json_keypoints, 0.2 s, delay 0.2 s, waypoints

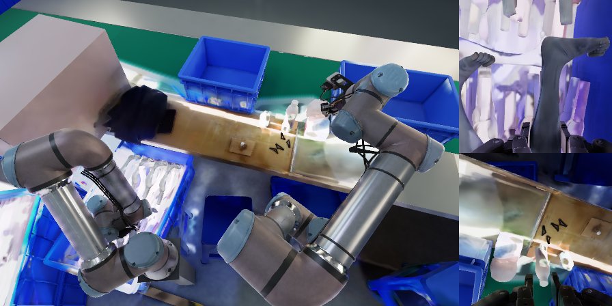R 373 -371 416, 47 0 -88, 1 100 1, 24. L 195 495 -178, -6 -19 -98, -28 -94 20, 37. Camera -180 22 1066, 53 -3 -85, -7 -100 -1
{"right": {"points": [316.2, -370.7, 522.0, 373.0, -392.5, 416.3, 373.4, -348.7, 416.6]}, "left": {"points": [202.5, 517.9, -60.2, 187.0, 468.8, -172.2, 203.0, 522.0, -183.4]}}

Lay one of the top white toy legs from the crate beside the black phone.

{"right": {"points": [316.2, -370.7, 522.1, 373.0, -392.5, 416.3, 373.4, -348.6, 416.6]}, "left": {"points": [201.3, 517.3, -23.7, 188.5, 475.9, -137.4, 199.8, 513.4, -145.3]}}
